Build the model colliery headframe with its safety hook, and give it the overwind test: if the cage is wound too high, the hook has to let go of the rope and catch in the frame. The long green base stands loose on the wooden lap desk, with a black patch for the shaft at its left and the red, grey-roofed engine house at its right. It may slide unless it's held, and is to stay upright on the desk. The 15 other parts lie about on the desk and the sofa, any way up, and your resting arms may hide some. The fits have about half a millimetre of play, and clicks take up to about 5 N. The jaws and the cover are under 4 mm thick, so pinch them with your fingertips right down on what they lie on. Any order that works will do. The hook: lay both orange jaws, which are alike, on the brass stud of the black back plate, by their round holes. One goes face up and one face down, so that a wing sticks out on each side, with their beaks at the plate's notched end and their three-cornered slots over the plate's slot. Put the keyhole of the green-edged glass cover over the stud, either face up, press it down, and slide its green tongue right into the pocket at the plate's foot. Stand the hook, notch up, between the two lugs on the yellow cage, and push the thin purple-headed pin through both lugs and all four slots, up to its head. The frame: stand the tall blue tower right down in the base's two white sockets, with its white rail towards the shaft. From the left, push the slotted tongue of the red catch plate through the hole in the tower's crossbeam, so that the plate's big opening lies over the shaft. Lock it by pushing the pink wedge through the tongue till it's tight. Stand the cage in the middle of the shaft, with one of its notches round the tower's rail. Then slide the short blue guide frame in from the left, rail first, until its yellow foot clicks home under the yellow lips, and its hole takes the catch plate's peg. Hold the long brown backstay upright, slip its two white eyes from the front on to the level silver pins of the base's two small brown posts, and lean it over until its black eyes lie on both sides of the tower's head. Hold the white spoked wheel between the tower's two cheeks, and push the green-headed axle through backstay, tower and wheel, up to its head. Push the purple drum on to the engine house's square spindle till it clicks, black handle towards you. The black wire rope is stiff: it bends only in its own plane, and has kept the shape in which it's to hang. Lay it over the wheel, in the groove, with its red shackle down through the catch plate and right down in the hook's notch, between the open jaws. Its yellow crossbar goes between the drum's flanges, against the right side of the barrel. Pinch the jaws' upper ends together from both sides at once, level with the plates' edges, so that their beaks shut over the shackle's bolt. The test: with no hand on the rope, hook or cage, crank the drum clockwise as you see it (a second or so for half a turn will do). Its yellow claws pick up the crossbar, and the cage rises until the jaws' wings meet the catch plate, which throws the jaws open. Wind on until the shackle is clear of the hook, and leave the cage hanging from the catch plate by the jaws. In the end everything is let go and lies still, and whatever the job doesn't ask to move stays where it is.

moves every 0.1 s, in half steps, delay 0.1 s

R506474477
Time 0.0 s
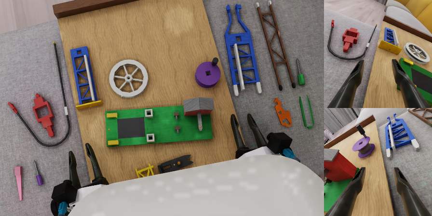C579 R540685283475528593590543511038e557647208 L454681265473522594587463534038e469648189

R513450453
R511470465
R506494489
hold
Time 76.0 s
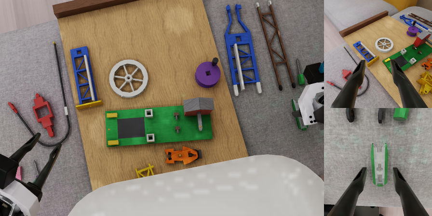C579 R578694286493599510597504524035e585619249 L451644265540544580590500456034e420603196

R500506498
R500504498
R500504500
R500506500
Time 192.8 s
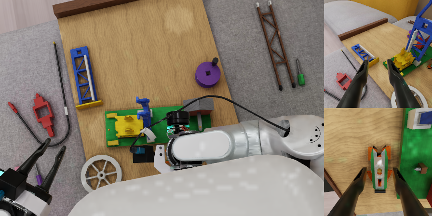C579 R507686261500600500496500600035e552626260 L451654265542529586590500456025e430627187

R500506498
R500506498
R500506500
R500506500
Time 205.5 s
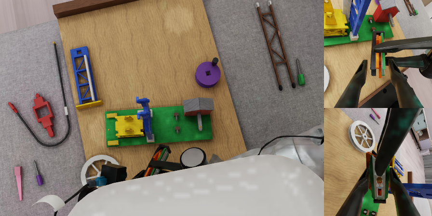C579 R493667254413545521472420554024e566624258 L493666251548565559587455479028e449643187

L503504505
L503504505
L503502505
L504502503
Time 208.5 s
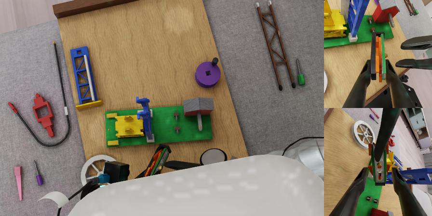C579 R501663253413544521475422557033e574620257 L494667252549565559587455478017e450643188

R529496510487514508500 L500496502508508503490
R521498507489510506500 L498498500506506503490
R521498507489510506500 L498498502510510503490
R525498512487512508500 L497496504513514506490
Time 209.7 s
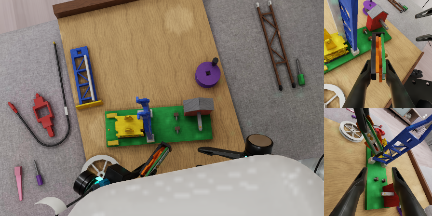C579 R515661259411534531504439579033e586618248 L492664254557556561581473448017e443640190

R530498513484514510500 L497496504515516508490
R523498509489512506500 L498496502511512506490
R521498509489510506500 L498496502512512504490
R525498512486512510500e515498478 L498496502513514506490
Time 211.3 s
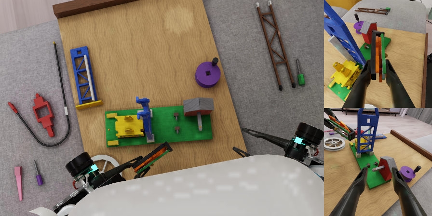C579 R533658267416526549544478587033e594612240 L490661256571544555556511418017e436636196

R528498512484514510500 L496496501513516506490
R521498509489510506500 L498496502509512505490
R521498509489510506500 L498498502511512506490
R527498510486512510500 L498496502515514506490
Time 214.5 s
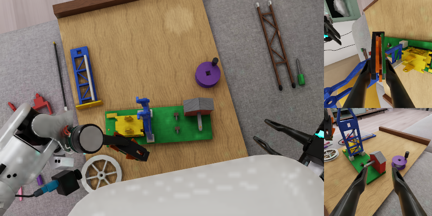C579 R542657271421526556558500581033e596609237 L481654264577564497436576510017e432619227

L499498510523528511490
L499498510523528511490
L499498510520528513490
L499498510523528511490
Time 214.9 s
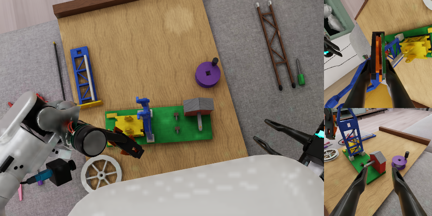C579 R542657271421526556558500581033e596609237 L480654266569572492434567535017e433617231

L499498508523528511490
L499498508521528511490
L503498509521530511490
L502500510521528511490
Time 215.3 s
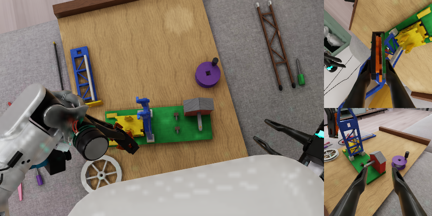C579 R542657271421526556558500581033e596609237 L480653268560579491439553559017e435616234

L502500510521528511490
L502500510521530511490
L502500510521530511490
L502500510521530509490
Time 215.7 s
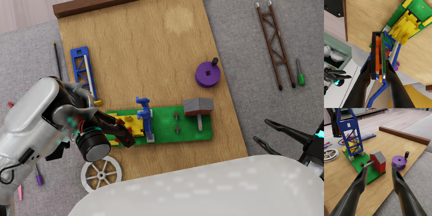C579 R542657271421526556558500581033e596609237 L480653271552585492450538578017e437614236

L505500509521530509490
L505500509521530511490e506482511
L505500509521528509490e504482511
L502498510519526509490
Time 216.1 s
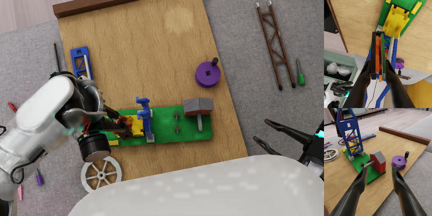C579 R542657271421526556558500581033e596609237 L480654273543590495467521592017e438612238

L503500505511518506490
L503500505511516506490
L503500507513518506490
L503498507513520506490
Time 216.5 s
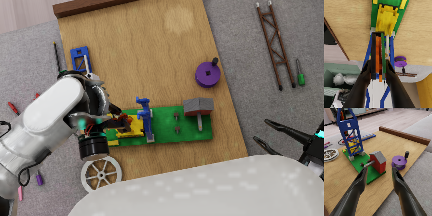C579 R542657271421526556558500581033e596609237 L480654274538593499480510597017e439611239

L504500503508512503490
L504502501
L504504501502504500490
L502506500
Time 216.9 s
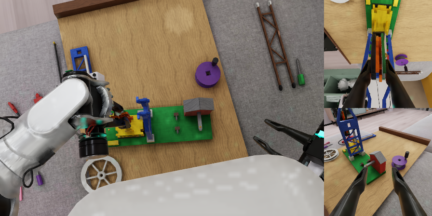C579 R542657271421526556558500581033e596609237 L481654275536593501487504599017e440611240

L502506498502504502490
L504506499e501490504
L504506499502504500490e501488504
L502504502
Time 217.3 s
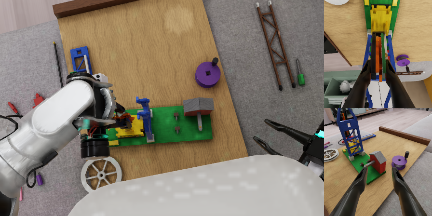C579 R542657271421526556558500581033e596609237 L481655275535594501490502599017e440610240

L502504502502504502490
L504504501
L504506501502504500490
L502506500
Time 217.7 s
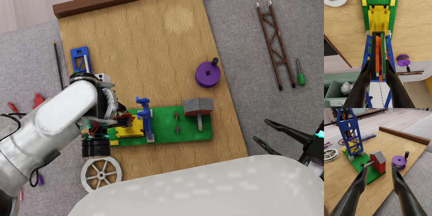C579 R542657271421526556558500581033e596609237 L481655276534594502492501600017e440610241

L502504500502502500490
hold
Le500490502
Le500490502
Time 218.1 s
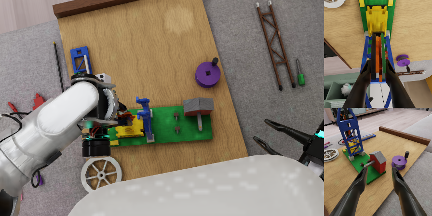C579 R542657271421526556558500581032e596609237 L482656276534594503493499600017e441610241

hold
hold
hold
hold
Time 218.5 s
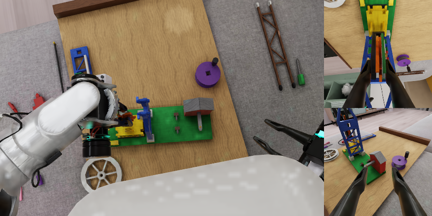C579 R542657271421526556558500581032e596609237 L482656276534594503493499600017e441609241

hold
hold
hold
L500502498
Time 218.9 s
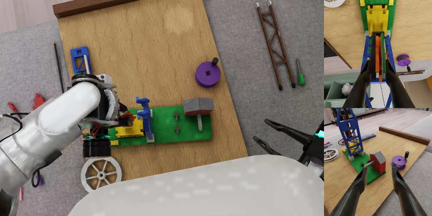C579 R542657271421526556558500581032e596609237 L482656276534594503493499600017e441609241

L500504498
L498506500
L498506500
L500506498
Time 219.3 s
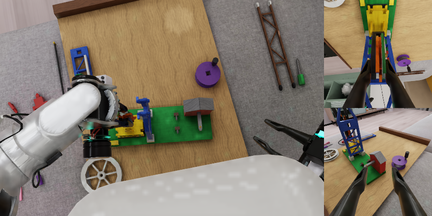C579 R542657271421526556558500581032e596609237 L482657276534594503493499600017e441609241

L500508498
L500508500e501490504
L500506500e501488504
L500504502
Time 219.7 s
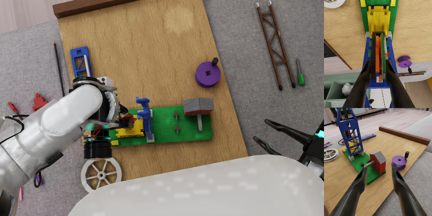C579 R542657271421526556558500581032e596609237 L482658275534594503493500600017e441609241

L500504500
L500506500
L500506500
L500506500
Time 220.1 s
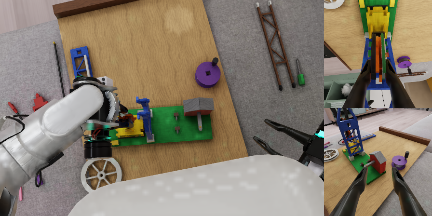C579 R542657271421526556558500581032e596609237 L482659276534594503493499600017e441608241

L500506500e501490504
L500508500e501488504
hold
L500504500
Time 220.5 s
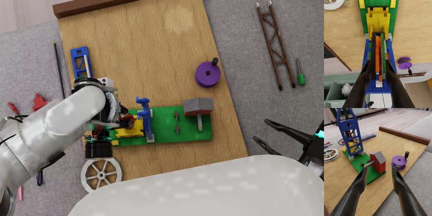C579 R542657271421526556558500581032e596609237 L482660276534594503493500600017e441607242

L500504500
L500506500
L500508500
L500508500
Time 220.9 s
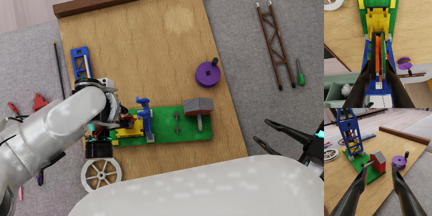C579 R542657271421526556558500581032e596609237 L482661276534594503493499600017e442607242

L500506500e503488505
L500504500e503486505
L498502502
L500506500
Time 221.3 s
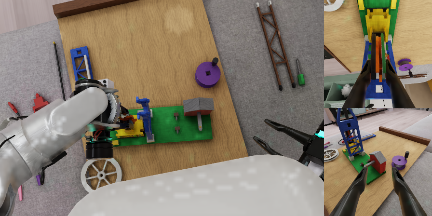C579 R542657271421526556558500581032e596609237 L482662276534594503493500600017e442606243

L500508500
L500508500
L500504500
L500504500
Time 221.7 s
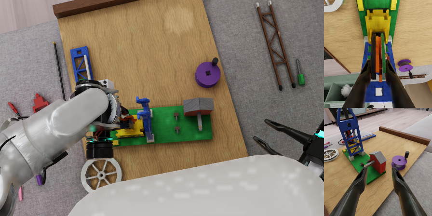C579 R542657271421526556558500581032e596609237 L482663276534594503493499600017e442607243

L500506500e503490505
L500508498e505488505
L500504500
L500504500
